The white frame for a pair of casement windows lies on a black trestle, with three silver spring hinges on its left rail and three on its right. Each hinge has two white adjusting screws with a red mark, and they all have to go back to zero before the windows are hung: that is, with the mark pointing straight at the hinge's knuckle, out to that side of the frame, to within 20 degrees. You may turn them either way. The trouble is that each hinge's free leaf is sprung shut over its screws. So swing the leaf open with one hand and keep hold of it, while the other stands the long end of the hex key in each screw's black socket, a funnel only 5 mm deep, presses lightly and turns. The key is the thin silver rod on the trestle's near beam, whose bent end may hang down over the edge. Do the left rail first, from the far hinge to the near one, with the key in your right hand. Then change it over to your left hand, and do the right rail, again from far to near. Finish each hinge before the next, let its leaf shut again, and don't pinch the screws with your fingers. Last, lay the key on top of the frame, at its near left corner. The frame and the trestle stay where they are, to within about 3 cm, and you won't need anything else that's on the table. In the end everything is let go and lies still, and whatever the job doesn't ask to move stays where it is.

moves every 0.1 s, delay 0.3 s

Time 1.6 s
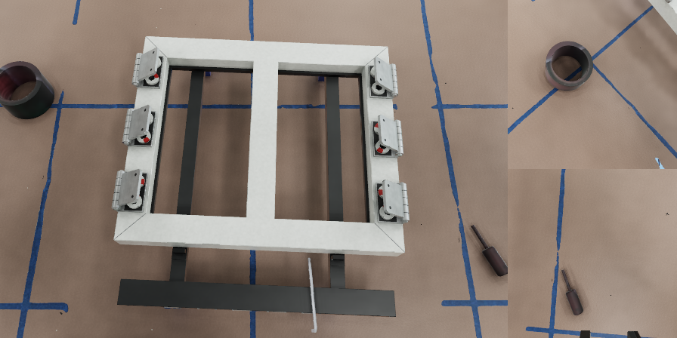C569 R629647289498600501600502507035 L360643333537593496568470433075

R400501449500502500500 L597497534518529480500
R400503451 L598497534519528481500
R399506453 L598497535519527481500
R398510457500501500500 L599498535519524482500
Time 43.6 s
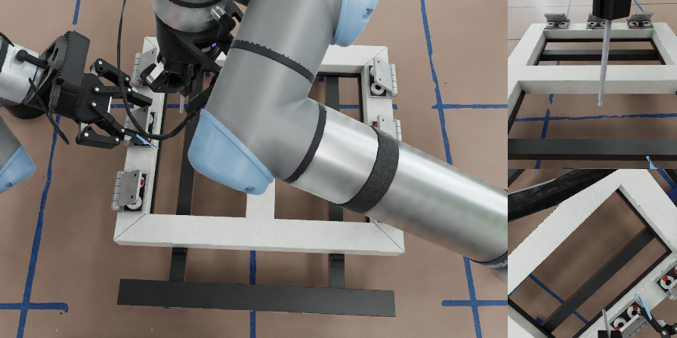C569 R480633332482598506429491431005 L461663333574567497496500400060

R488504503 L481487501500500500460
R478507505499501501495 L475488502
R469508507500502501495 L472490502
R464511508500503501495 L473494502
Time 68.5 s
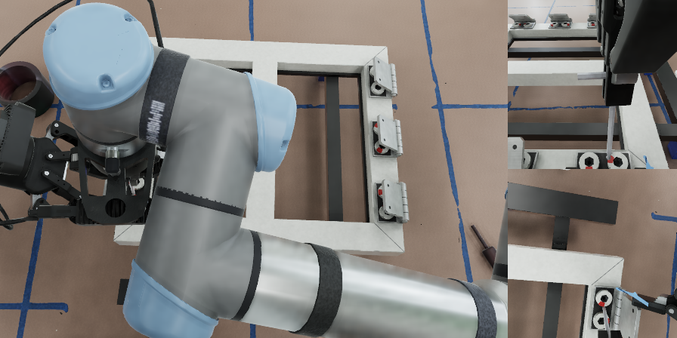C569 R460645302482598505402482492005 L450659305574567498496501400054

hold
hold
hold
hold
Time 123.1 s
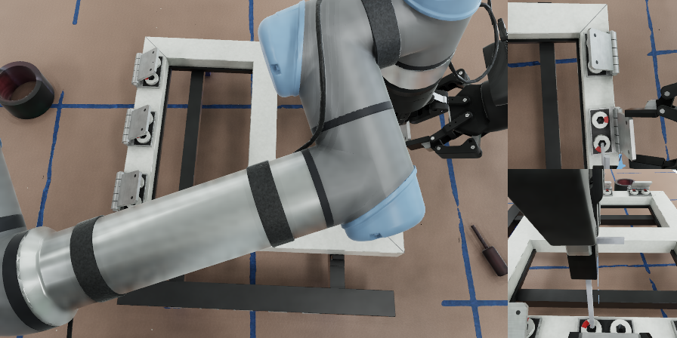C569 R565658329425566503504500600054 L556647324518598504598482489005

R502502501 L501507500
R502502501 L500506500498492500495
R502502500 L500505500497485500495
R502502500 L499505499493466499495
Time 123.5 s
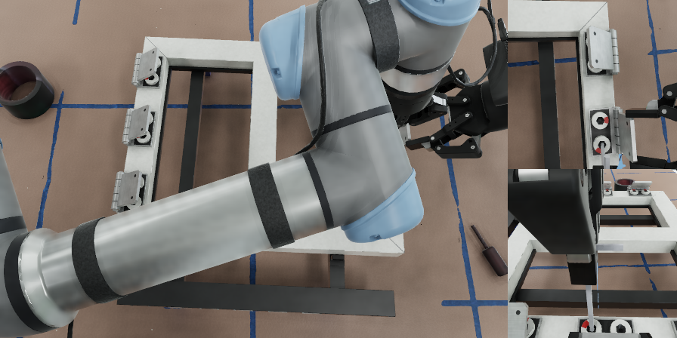C569 R565658329425566503504500600054 L556648324518598504598482489005

R502502500 L499504499490449498495
R502502500 L499504499487435498495
R502502500 L499503499485427497495
R502502501 L498503499484422497495
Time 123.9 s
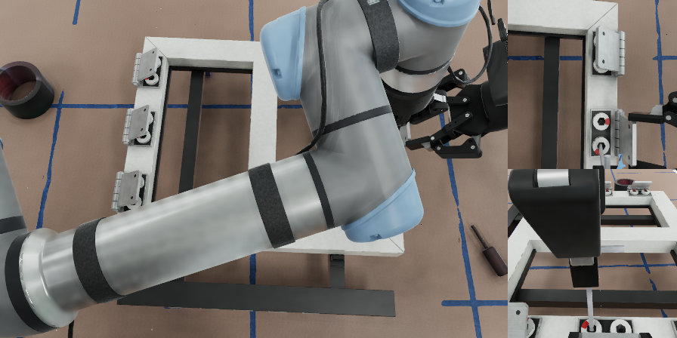C569 R565658329425566503504500600054 L556648324519598504598481502005

R502502501 L498503499484420497495
R502502500 L498503500484419497495
R502502500 L498503500484419497495
R502502500 L498503501484419498495
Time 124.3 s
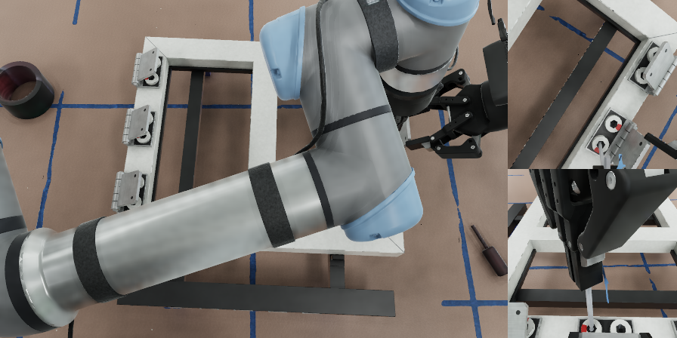C569 R565658329425566503504500600054 L556648324519598504580482557005

R502502501 L498503500484419498495
R502502501 L497503501484419498495
R502502500 L498503501484419497495
R502502500 L498502500488438498495
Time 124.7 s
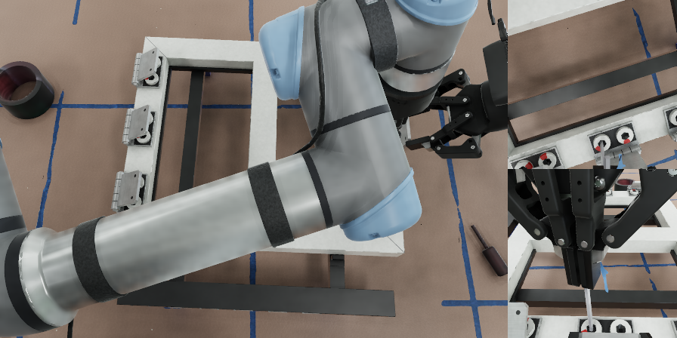C569 R565658329425566503504500600054 L556648324519598504525491596005

R502502500 L498502501492458499495
R502502500 L498502500495476500495
R502502501 L498502500498488500495
R502502501 L498502500499495500495
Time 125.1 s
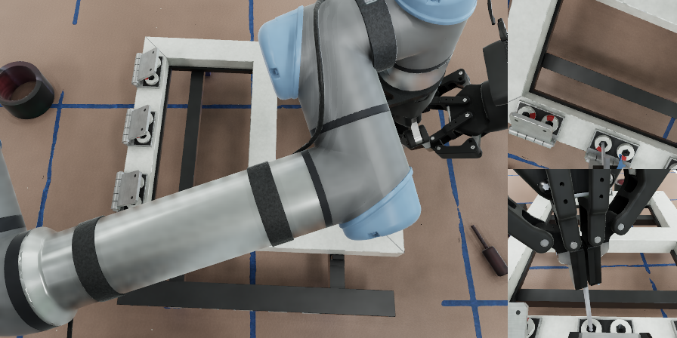C569 R565658329425566503504500600054 L556648324519598504462503593005

R502502501 L498502500
R502502500 L498502500
R502502500 L498502500
R502502500 L498502500
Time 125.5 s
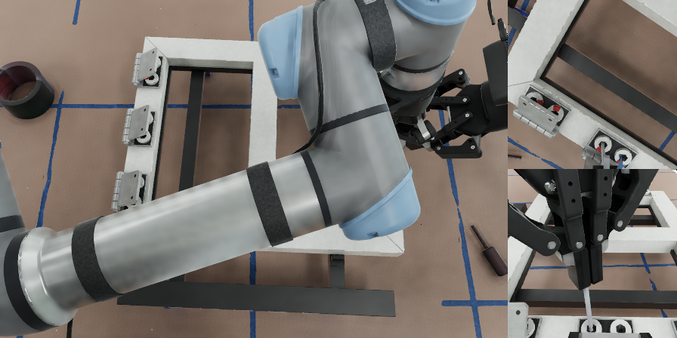C569 R565658329425566503504500600054 L556649324519598504449506586005

R502502500 L499502500
R502502501 L499502500
R502502501 L499502500
R502502501 L498497500
R502502500 L497491500
R502502500 L492486500501504501495
R502502500 L488481500501509501495
R498501501 L481476501503516501495
R495501501 L475473500504522501495
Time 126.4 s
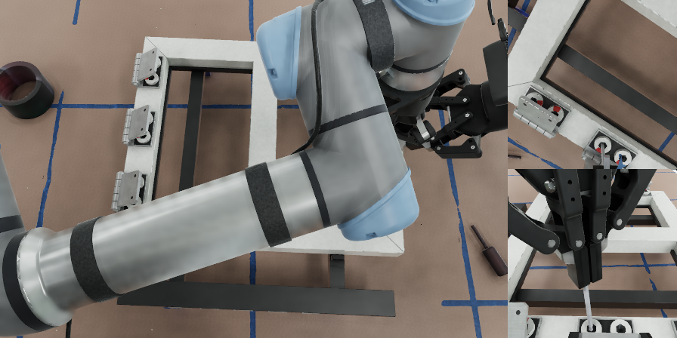C569 R565658329425566503504500600054 L556648324519598504449506586005

R488502501 L469473496505526501495
R482503501 L464475493506529502495
R477506501 L460478489506530502495
R475509501 L458481486506531502495
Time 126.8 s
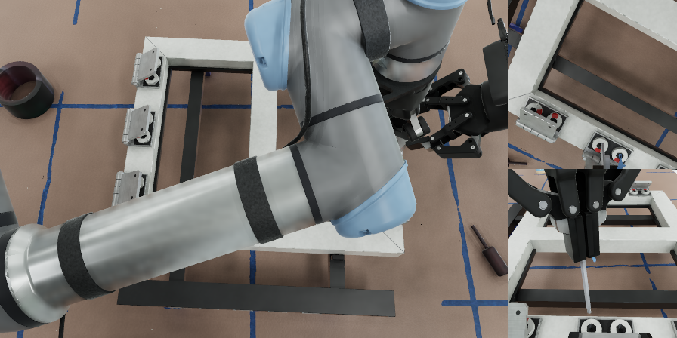C569 R565659329425567503504500600054 L552643323518598504459504591005

R478510501 L463485487505527501495
R482510501 L468488489504523501495
R487508501 L478492492503516501495
R492505501 L486495496502510501495
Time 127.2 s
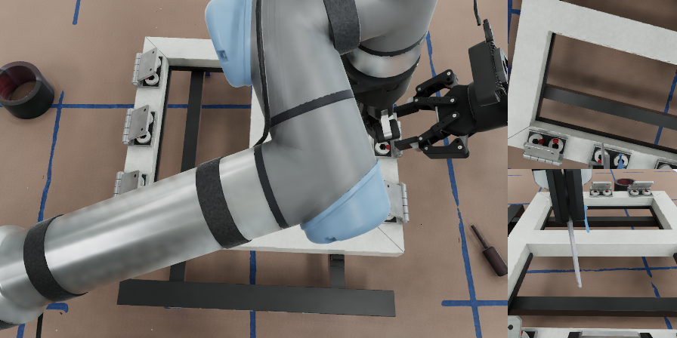C569 R561659329426567503504500600055 L545638321518598504479500598005

R495503500 L492497498501505500495
R497501500 L495499500
R498501500 L497499501
L498499501
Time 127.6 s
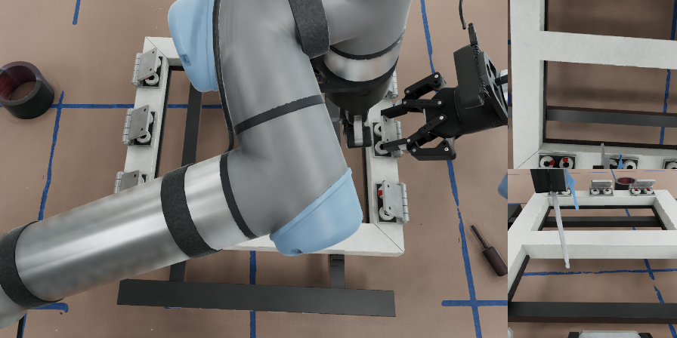C569 R557662329426567503504501600055 L538635318518598504497496600005

hold
hold
hold
hold
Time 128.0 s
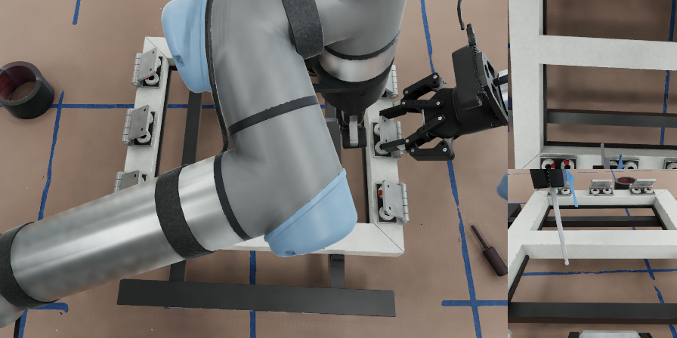C569 R557662329426567503504501600054 L537635318518598504499496600005

hold
R499500500500500500522 L501500497
R499500500500500500522 L500501493
R509490500500500500522 L500501487
R520481499500500500522 L500501482
R526475493500500500522 L500502476
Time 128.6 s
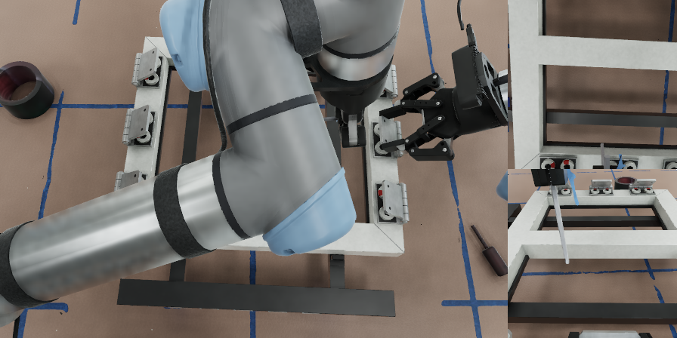C569 R557662329426567503504501600054 L537635318518598504499496600005

R530473488500501500507 L500501474
R522479463 L499501472
R515484441 L499501471
R506492423 L499501470
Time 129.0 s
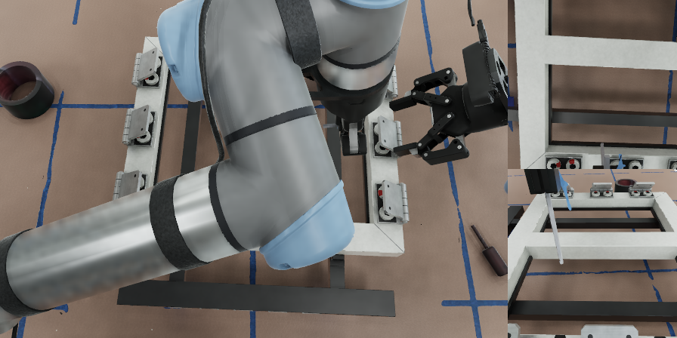C569 R560659328426567503504500600076 L536635315519598504499496600005

R499497412 L499501470
R493503427 L499501471
R489507445 L499502473
R482514467 L500502477499501500495
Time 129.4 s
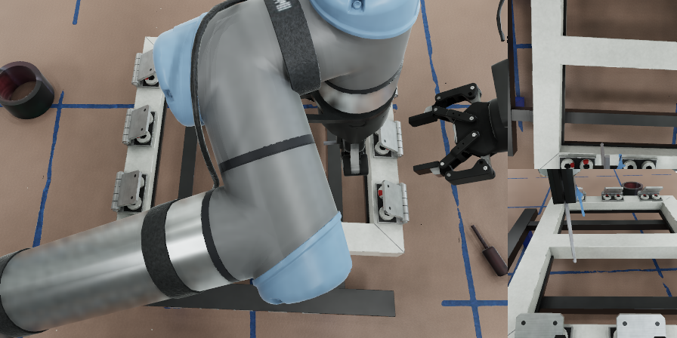C569 R564655319425567503504500600076 L536635310519598504499496600005

R476521483 L500502481
R474523492 L500501486
R474524497 L500501491
R481518499 L500501494
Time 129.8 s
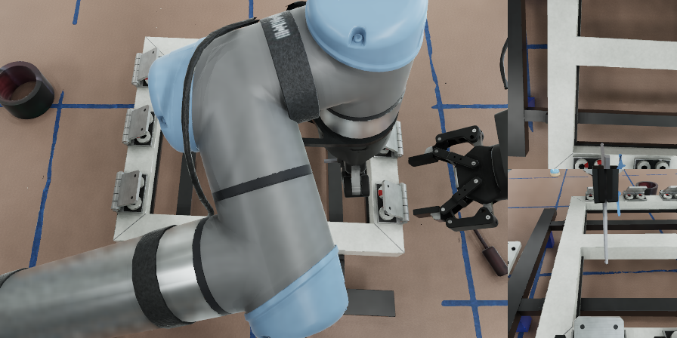C569 R561656302425567503505501600076 L536635303519598504499496600005

R487512500 L500501496
R493507500 L500501497
R496504501 L500501497
R498503501 L500501498
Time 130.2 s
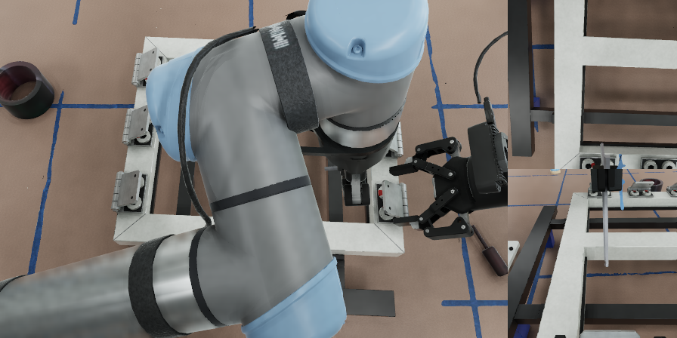C569 R556661300425567503505501600076 L536635301519598503500497600005

R499502501
hold
hold
hold
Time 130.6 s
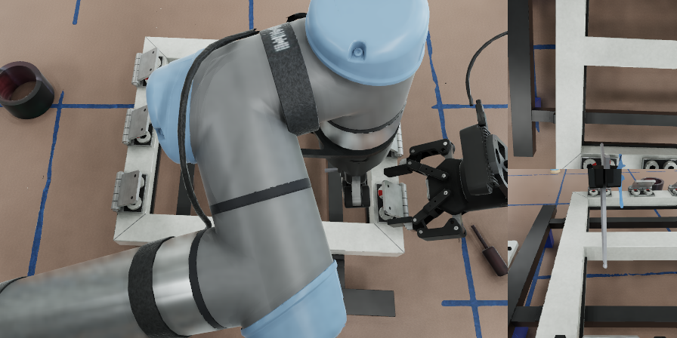C569 R554662300425567503505501600076 L536635300519598503500497600005

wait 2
R501499499501499500460
R501499499501499499460
R501499499501499499460
hold
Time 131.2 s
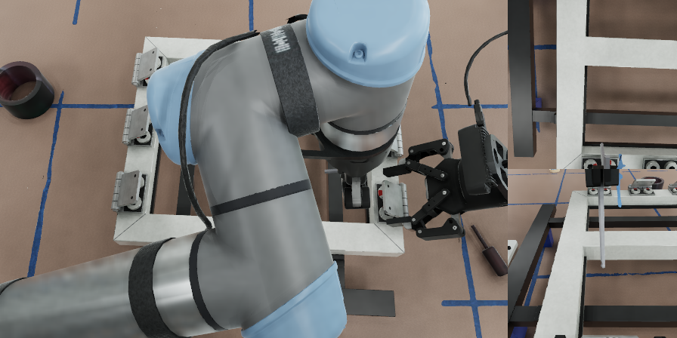C569 R554663300426567503505500600076 L536635300519598503500497600005

R504497500500500500460
R507494500500500500460
R513490499500500500460 L506502499
R519488499500500500460 L513504497
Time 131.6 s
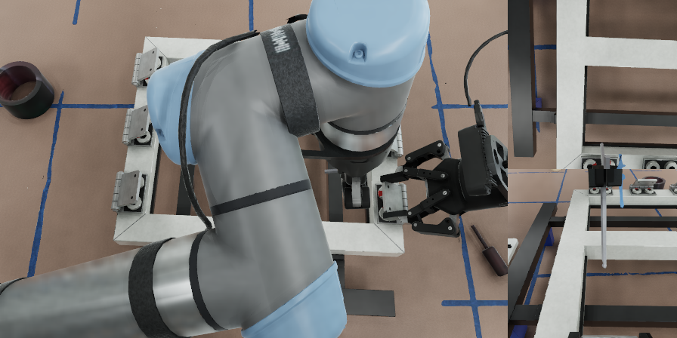C569 R554662300426567503504500600054 L536635300519598503500497600005

R524490499 L523508494
R527492499 L533509490
R525496499 L539512489
R522499499 L542514488
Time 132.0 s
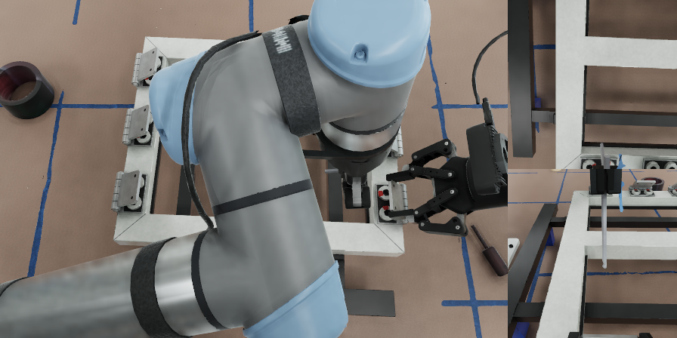C569 R557660300426567503504499600055 L537635300518598503500497600005

R516500499 L541519489
R510501499 L539523490
R506501500 L531524492
R504502500 L524523494
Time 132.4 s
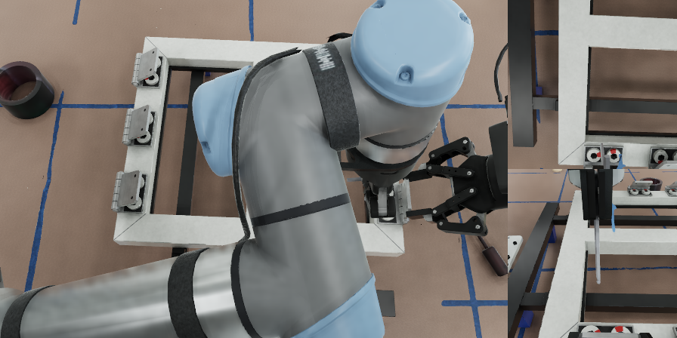C569 R562659300426567503504499600055 L545638298518598503500497600005

R502502500 L516516496
R502502500 L510510497
R501501500 L507505498
R501501500 L504502499
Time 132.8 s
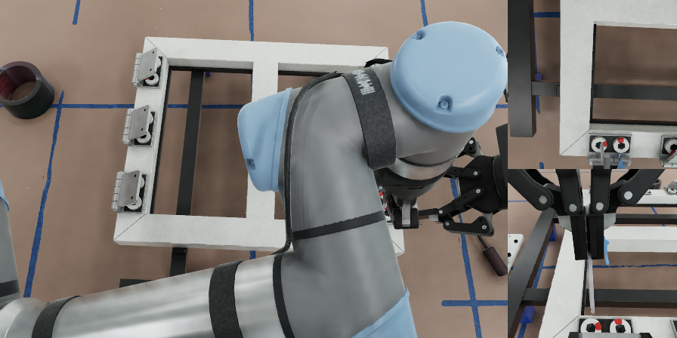C569 R564659300426567503504499600054 L553644296518598503500497600005

R501501500 L503500499
R501502500
R501502500
R501502500
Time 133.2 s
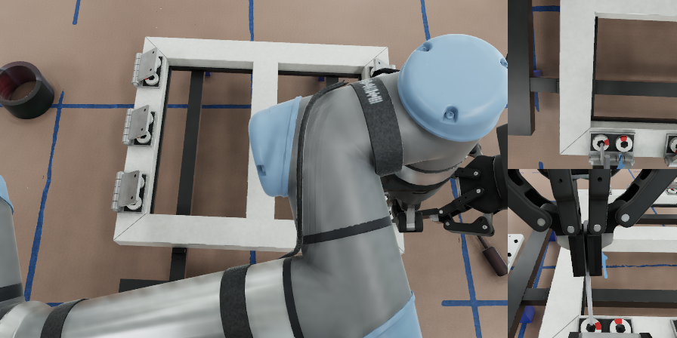C569 R564659300426567503504499600054 L554646296518598503500497600005

R501501500
R501501500
R501501500 L499499500498487500495
R501501500 L499500500495475499495
R501502500 L499501500496476499495
R501502500 L498503500496481499495
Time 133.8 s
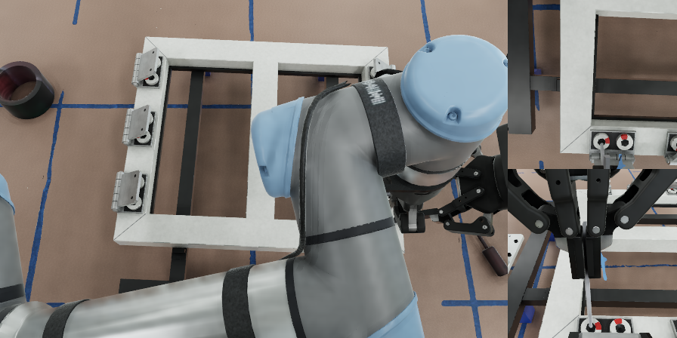C569 R564659300426567503504499600054 L555646295519598503499497600005

R501502500 L497504500498489500495
R501501500 L497506500499494500495
R501501500 L498507500
L499507500
